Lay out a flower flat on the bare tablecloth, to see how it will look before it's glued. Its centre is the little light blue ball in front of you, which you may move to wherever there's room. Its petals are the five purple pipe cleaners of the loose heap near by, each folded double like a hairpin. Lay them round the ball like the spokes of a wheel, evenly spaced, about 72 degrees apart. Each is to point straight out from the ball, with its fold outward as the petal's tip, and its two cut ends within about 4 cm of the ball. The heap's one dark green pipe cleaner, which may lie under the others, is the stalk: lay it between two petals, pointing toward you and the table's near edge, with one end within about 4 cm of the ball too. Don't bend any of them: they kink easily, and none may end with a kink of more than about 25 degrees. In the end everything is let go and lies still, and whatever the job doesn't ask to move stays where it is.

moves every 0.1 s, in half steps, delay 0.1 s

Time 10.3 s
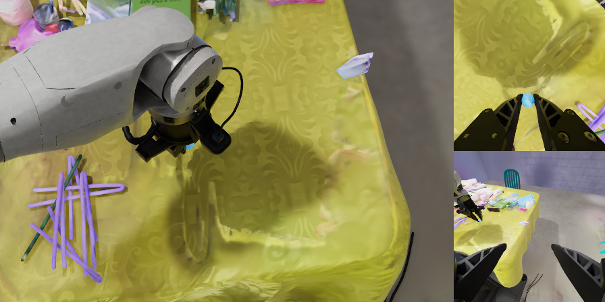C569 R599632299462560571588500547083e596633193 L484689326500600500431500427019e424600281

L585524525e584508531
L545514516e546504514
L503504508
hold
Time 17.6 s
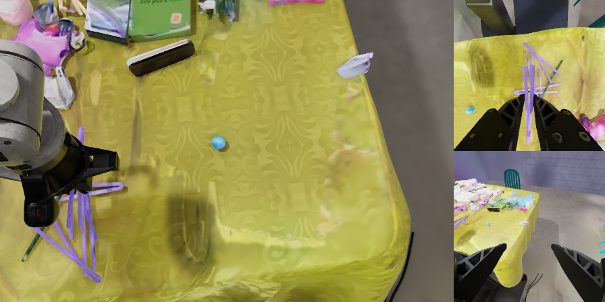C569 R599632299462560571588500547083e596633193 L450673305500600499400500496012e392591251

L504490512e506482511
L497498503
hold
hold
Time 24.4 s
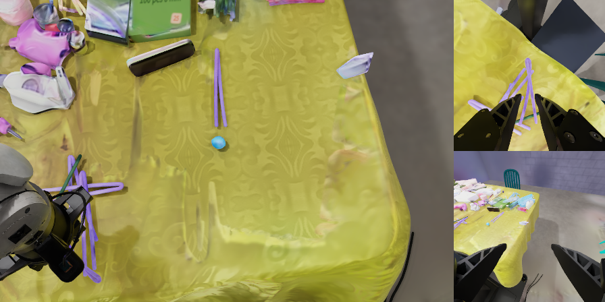C569 R599632299462560571588500547083e596633193 L441690287500600499429500429025e406559261

hold
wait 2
L502506501
L501512498
L501522498
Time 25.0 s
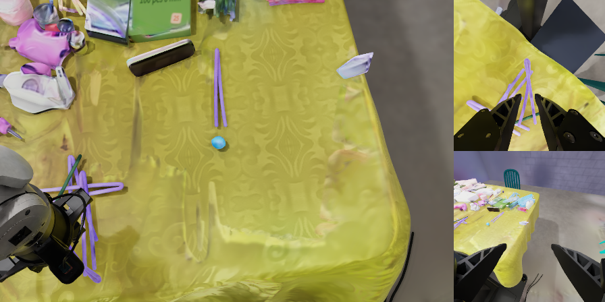C569 R599632299462560571588500547083e596633193 L441691287500600499429500429025e406559262

L499528502
L499520502
L497510501
L499508504
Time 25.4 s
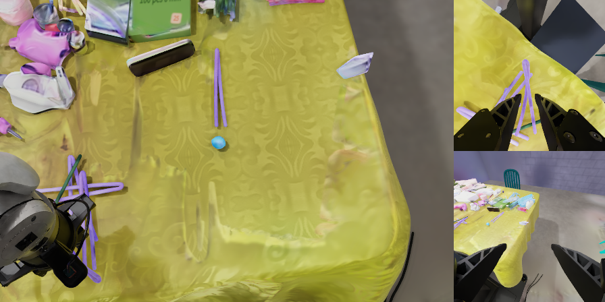C569 R599632299462560571588500547083e596633193 L441695286500600499430499429025e407562264

L499506502502500501494
L499502502502500501494
L500500500500500500488
L500502500500500500489
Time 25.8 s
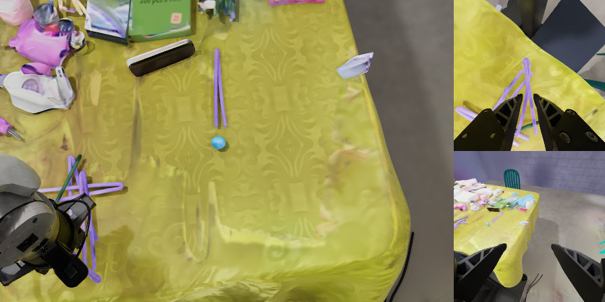C569 R599632299462560571588500547083e596633193 L441695287500600500430500429018e407563264

L500502500500500500491
L500500500500500500492
L500500500500500500495
L500500500500500500495
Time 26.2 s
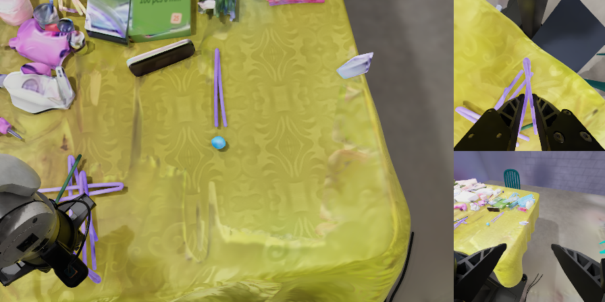C569 R599632299462560571588500547083e596633193 L441695287500600500430500429013e407563264

L500490500500500500504
L500480500
L504458501
L506442500
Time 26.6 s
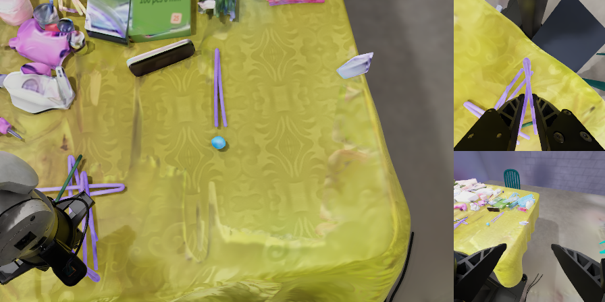C569 R599632299462560571588500547083e596633193 L441693287500600500430500429013e407561263

L529432518500484500500
L550428531500468500500
L554440537503474499500
L548458532500482500500
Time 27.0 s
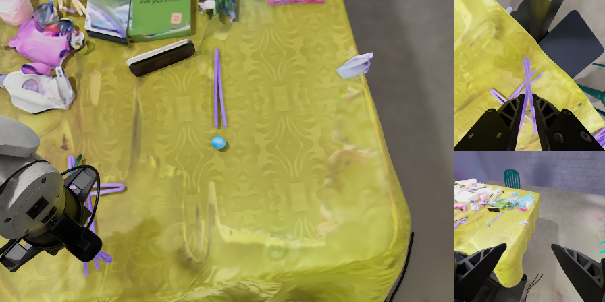C569 R599632299462560571588500547083e596633193 L448680291500600500441500420013e408554259

L542466530500482500500
L543466532502482501500
L525480518500490500500
L508494507
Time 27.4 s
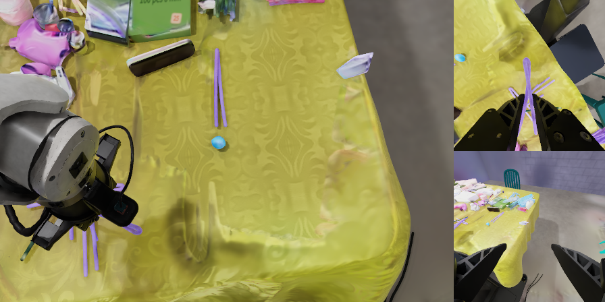C569 R599632299462560571588500547083e596633193 L456672297500600500451500413013e411553261

hold
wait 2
L500502506500496500500e503502503
L499506523501492503500e514504514
L502510548504484506500e527506530
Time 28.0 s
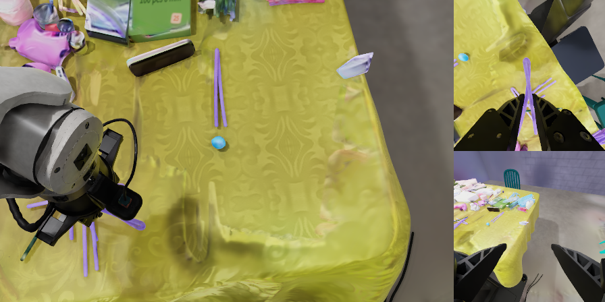C569 R599632299462560571588500547083e596633193 L457672298500600499453500412013e412553263

L510512573508478507500e540512541
L519516589510472506500e549520550
L529520600511468504500e560526556
L546524606511466504500e572536558
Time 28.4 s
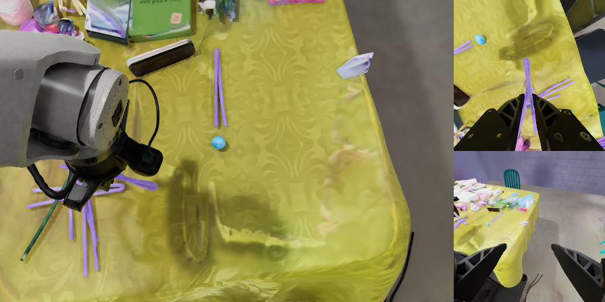C569 R599632299462560571588500547083e596633193 L459676312495600503469502405013e421556271

L566526606510464502500e580546559
L587528597510464497500e586554555
L602528583509464495500e589558546
L618530566507464492500e590564538
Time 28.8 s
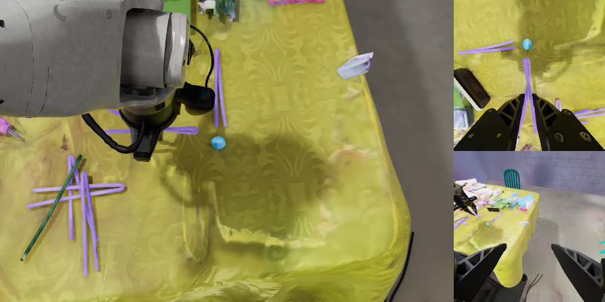C569 R599632299462560571588500547083e596633193 L474681331494600508495507400013e437565282

L627528548504466491500e588566528
L629526527498468488500e585564519
L624522512497470486500e578558509
L611518501494474487500e568552503
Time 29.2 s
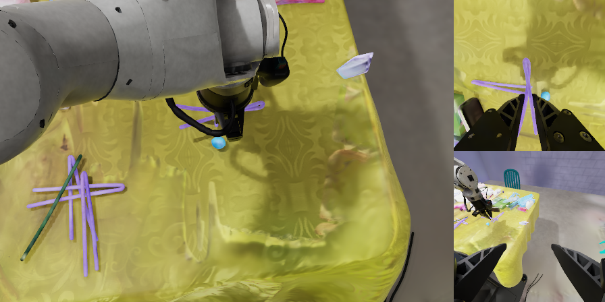C569 R599632299462560571588500547083e596633193 L500687338499600507520507402013e454578288

L595514494494480489500e556544499
L571508494495486491500e542532497
L541504495498492495500e525518497
L515500500e509508499
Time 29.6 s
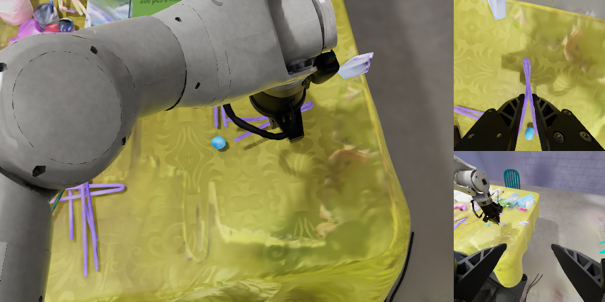C569 R599632299462560571588500547083e596633193 L517690336506600503533500405013e465585288

hold
hold
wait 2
L500512500
L500524500
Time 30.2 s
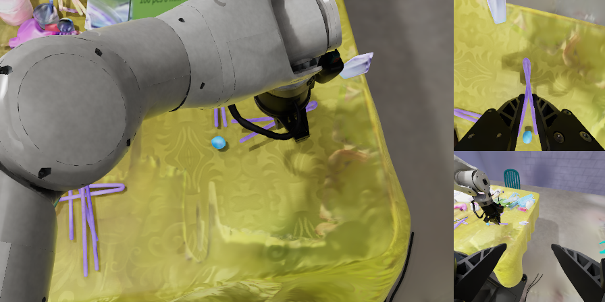C569 R599632299462560571588500547083e596633193 L518690336507600503534500406013e465586288

L500530500
L500530500
L498522499
L500510500500500500514
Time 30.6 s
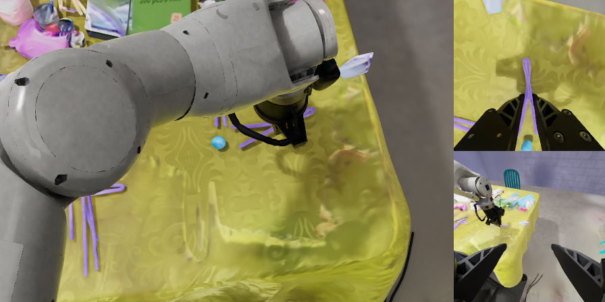C569 R599632299462560571588500547083e596633193 L518695336507600502534500406013e466590288

L501502503500500500514e509494499
L501500503500502500510e509492499
hold
hold
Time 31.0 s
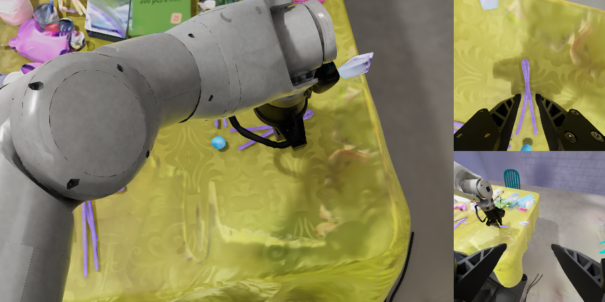C569 R599632299462560571588500547083e596633193 L518697336507600502533500406026e468590287

hold
hold
L498488499
L498480499
L496464499
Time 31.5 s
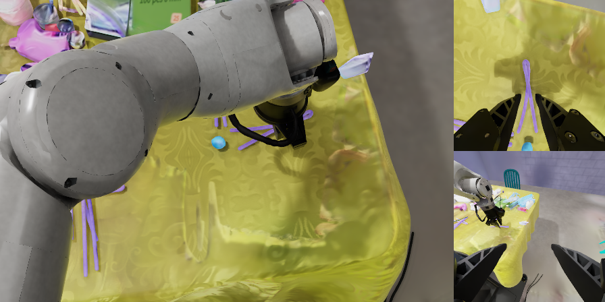C569 R599632299462560571588500547083e596633193 L518695336507600502533500406026e467588287

L495454496
L472438483500516500508
L448430469500532500508
L442444466500530500500e458406486
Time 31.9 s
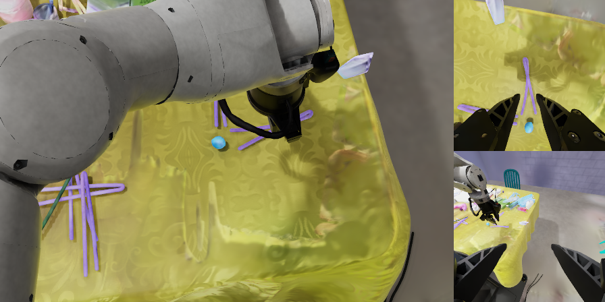C569 R599632299462560571588500547083e596633193 L514684335507600502526500403031e462579287

L451464466497524501500e472428483
L451470466499520504500
L449468471499518502500
L472482478498512499500
